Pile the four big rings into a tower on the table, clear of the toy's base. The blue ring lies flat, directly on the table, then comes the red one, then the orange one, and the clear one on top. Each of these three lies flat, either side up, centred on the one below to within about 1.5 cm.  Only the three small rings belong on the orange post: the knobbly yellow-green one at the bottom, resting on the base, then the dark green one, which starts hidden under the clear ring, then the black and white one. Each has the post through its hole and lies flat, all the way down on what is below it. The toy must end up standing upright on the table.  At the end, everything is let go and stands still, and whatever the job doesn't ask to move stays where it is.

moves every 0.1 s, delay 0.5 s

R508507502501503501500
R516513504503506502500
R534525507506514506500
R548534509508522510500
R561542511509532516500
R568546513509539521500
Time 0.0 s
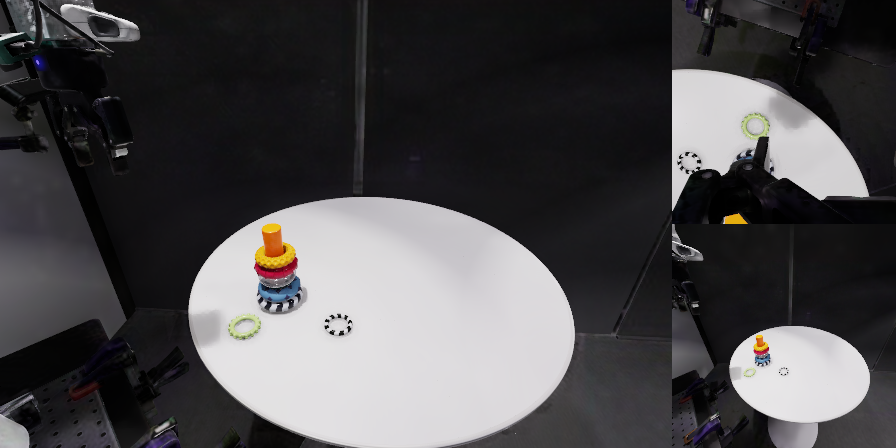C529 R413549374499600494413502549088e354468275

R571547514508543525500
R572546516506545528500
R572543518503545530500
R572541520501545532500
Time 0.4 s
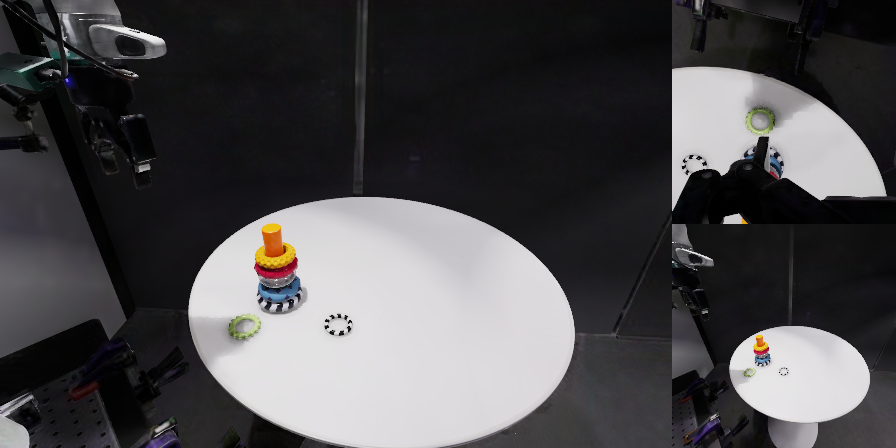C529 R427558375490599505426489566088e360463283

R572542522498543534500
R570544522497541537500
R569548524495538539500
R570552526493536541500
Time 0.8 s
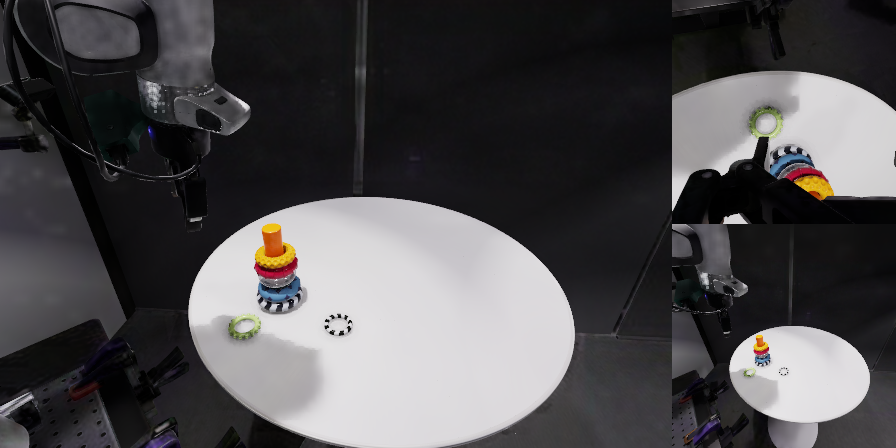C529 R443570376471593521461469587088e375458298

R565558530492532540500
R559564534491528540500
R539562538492522535500
R522558541494517530500
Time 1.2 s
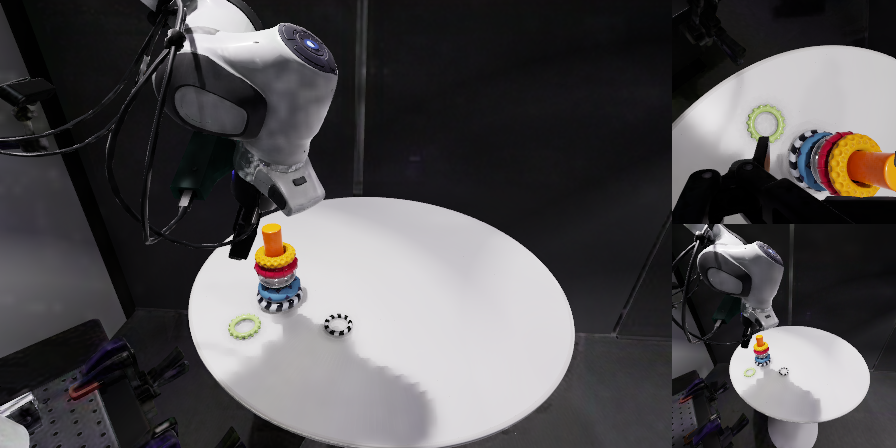C529 R461583380453580538514464592088e402460318

R506542537496511522500
R497525532498508515500
R499506522499505509500
R503493514500504505500
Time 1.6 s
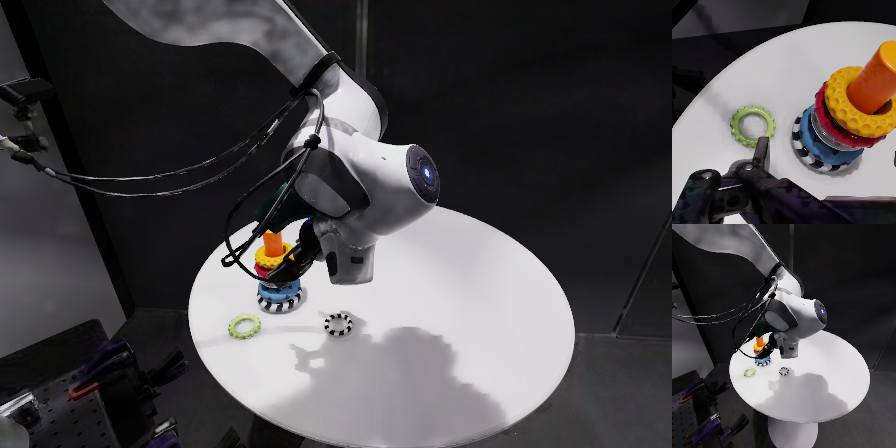C529 R477604388438560551555488582088e431479336

R506487509501504503500
R506487507501503502500
R505488506502503502500
R503490504501502502500
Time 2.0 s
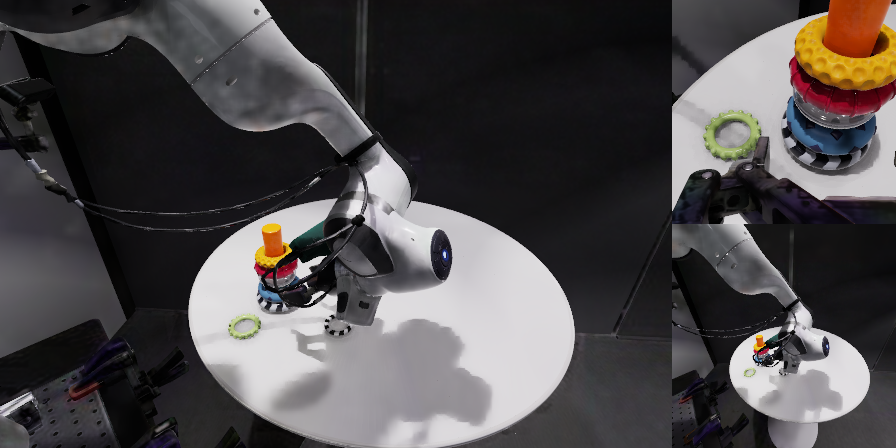C529 R476616395433552553561499579088e441492341

R501493503
R500495502
R499498502
hold
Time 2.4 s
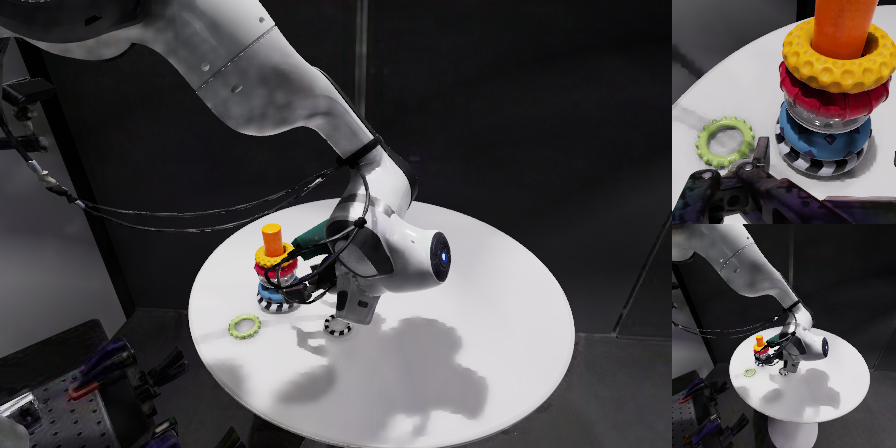C529 R477615397433551554563500578088e441493342

hold
hold
hold
hold
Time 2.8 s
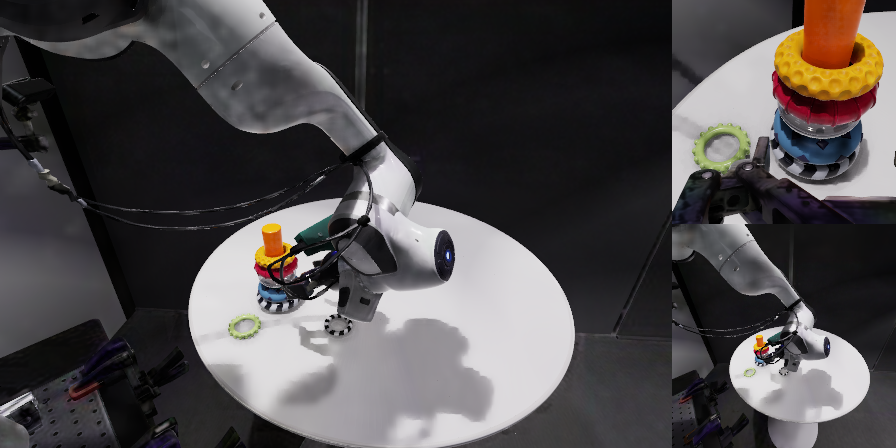C529 R477613397433550555564501577088e442492341

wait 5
R496509502
R493516505
R486523511
R481528516
R477527519
R476523519
R477518517
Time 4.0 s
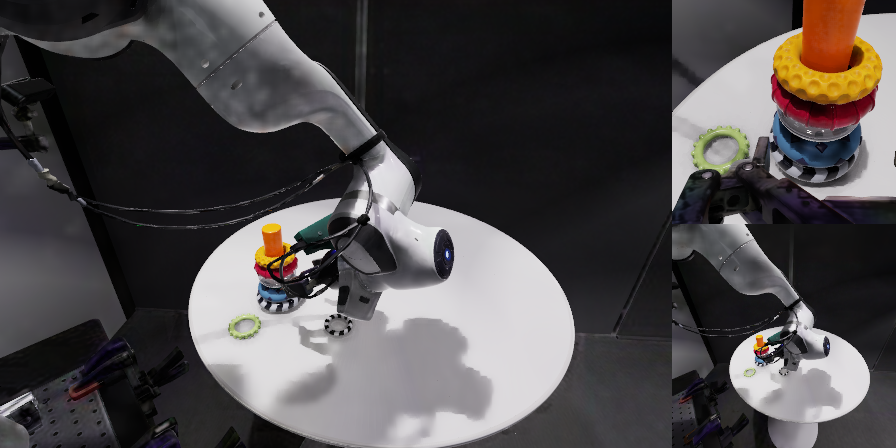C529 R477613398433549555564501577088e442493341

R479514515
R482512513501499497500
R484510511501499497500
R489508506501499497500
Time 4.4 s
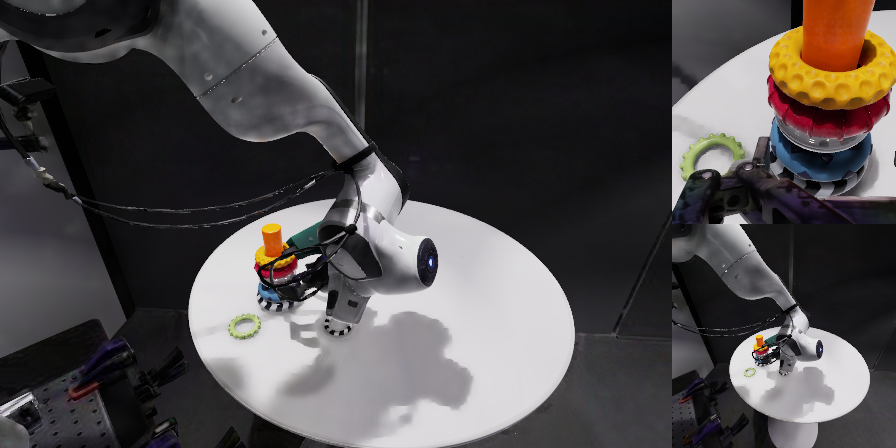C529 R471619403432549555564502576088e442494343

R493506503501499497500
R497505500502499497500
R498504500502499497500
R498504500502499497500
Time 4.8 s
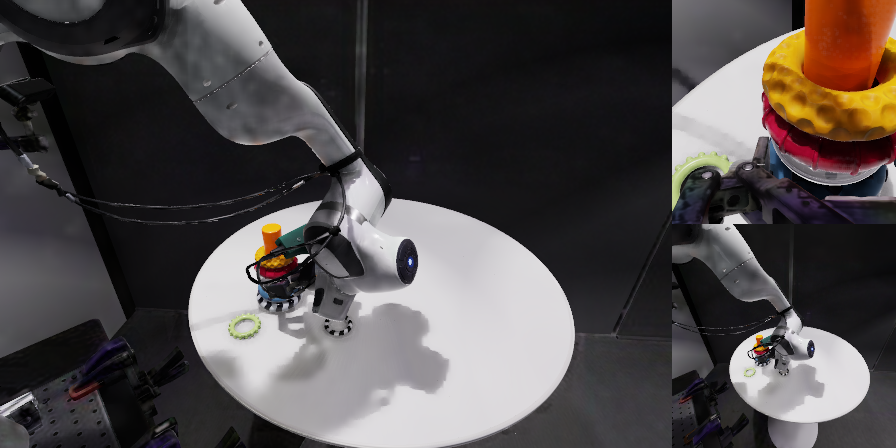C529 R466621407432549555564503576088e440494345

R498504499501499497500
R498503499501499498481
R498502500500499498481
R499501500500500499482
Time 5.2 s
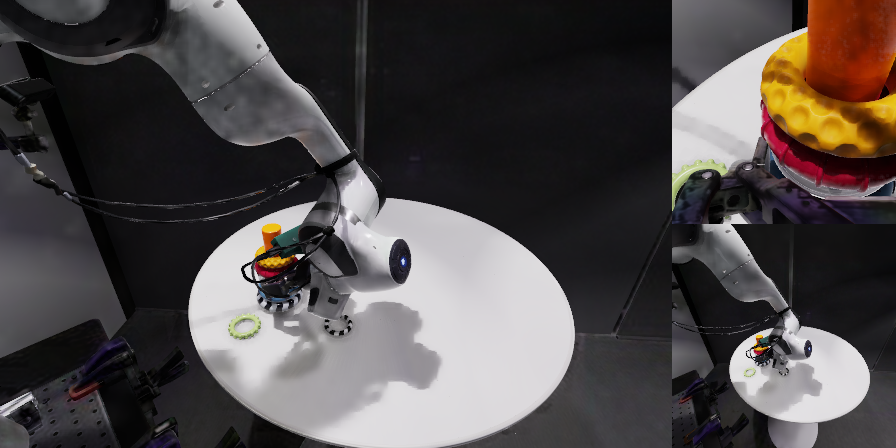C529 R465622408432549555564502577088e440494346

R499501500500500499486
R499501500499500499486
R500501499499500499486
hold
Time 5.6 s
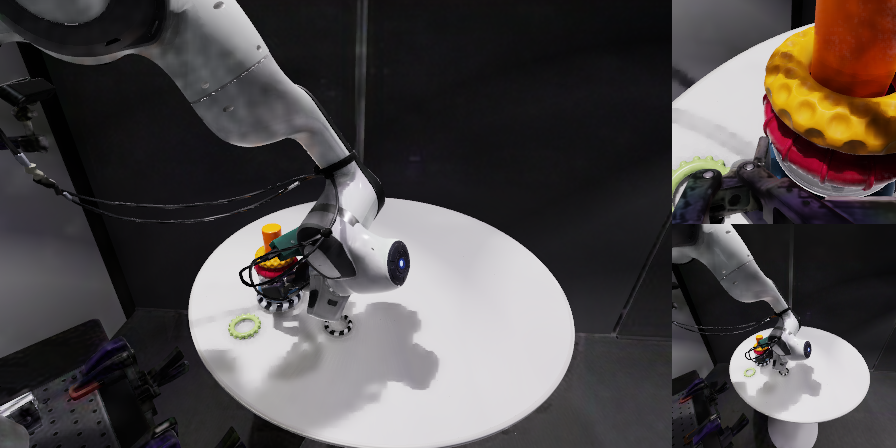C529 R464623408433549556564500577083e440494346

hold
hold
hold
hold
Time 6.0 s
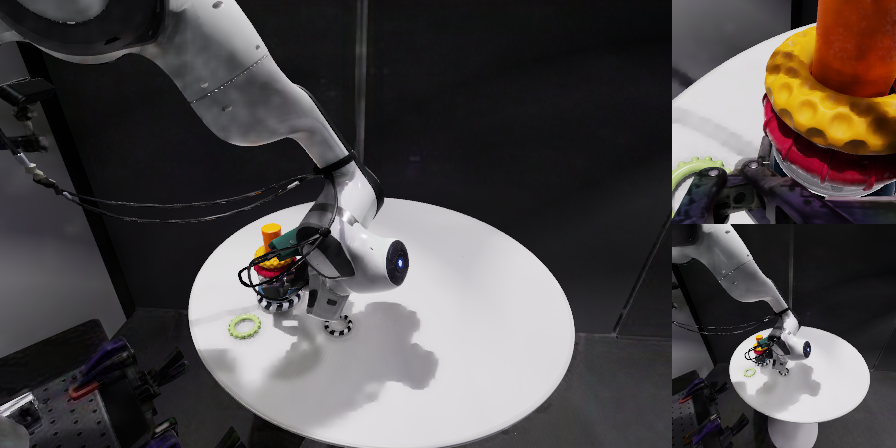C529 R464623408433550555564500577083e440494346

R498495496
R497489493
R497478494
R498468496
R499454499
R499443501
R498434501
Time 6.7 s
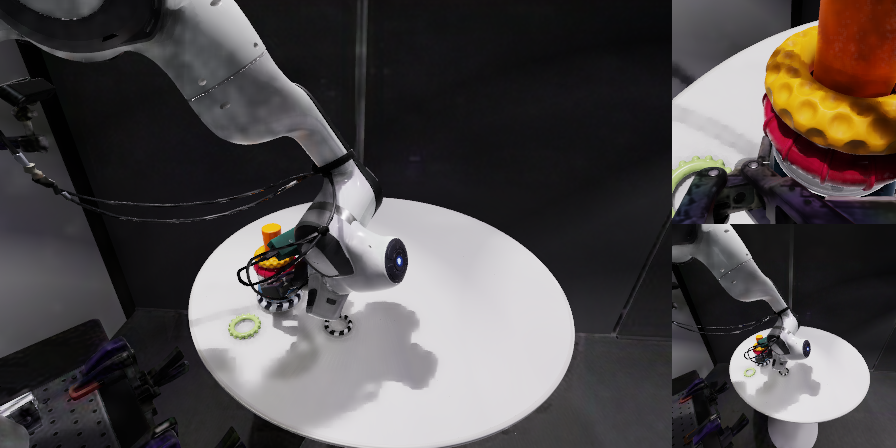C529 R464623408434550555564500577083e438492346

R497429499499498503490
R496428497498498503490
R496428496498498502490
R497428498498497502490
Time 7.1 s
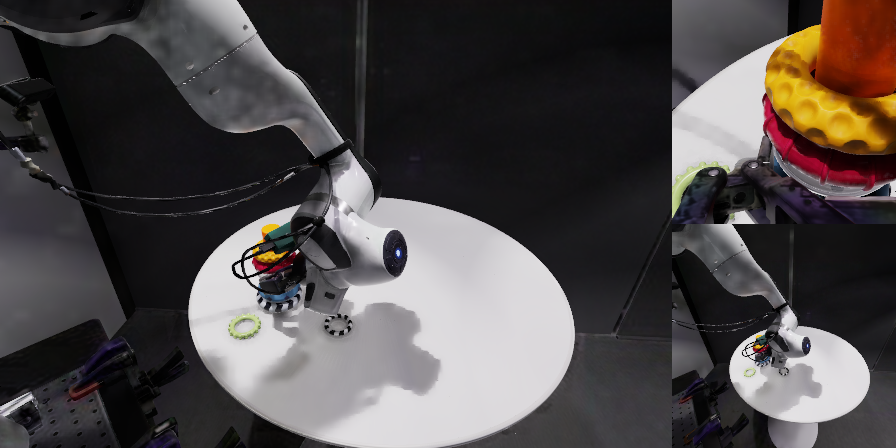C529 R465615408435551557565498576083e436488344

R499427501498497502490
R503436510497496502490
R507445518497496502490
R512466530497495502490
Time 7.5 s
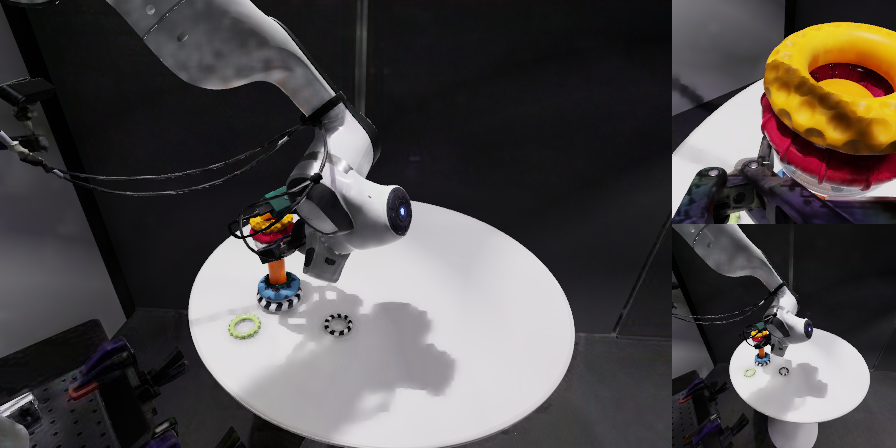C529 R465597409435550557565498576083e429479339

R516484540497494502490
R517511551496493502490
R518533560497492503490
R516556562497492503490
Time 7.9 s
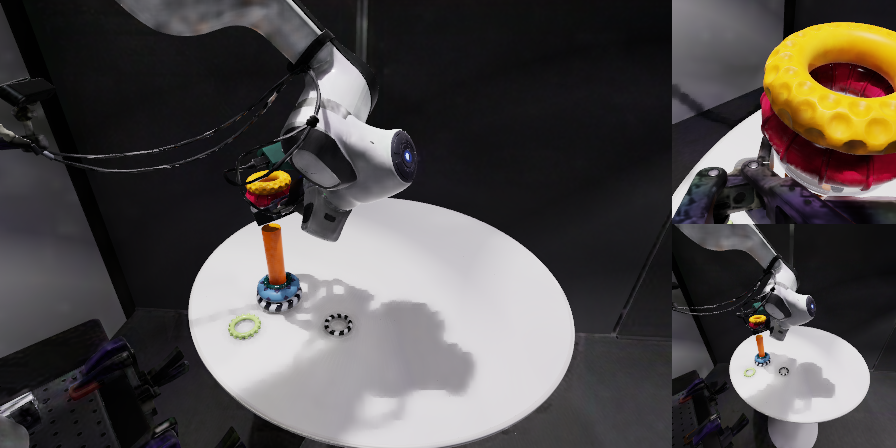C529 R465578413435549558565497576083e423472336

R514571562498493503490
R510579555498494503490
R506581549499494503490
R502580541500494503490
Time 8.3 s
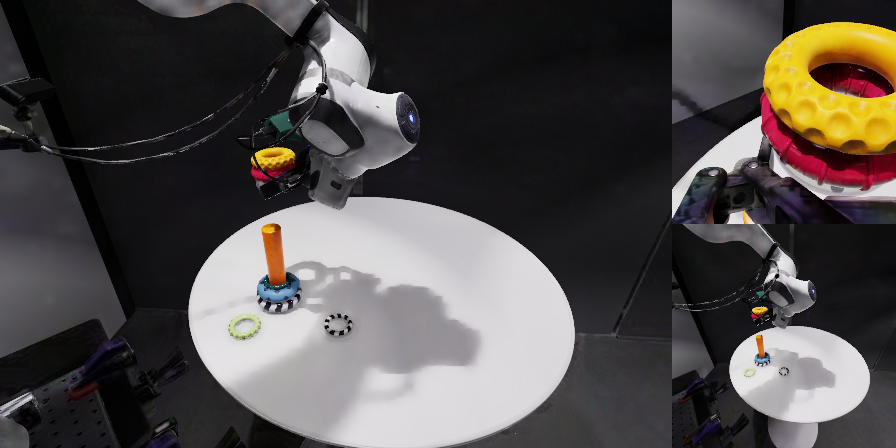C529 R467575424433551555562497578083e425476340

R500578535502494502490
R501571528503495502490
R501564522503496502490
R505549516503497502490
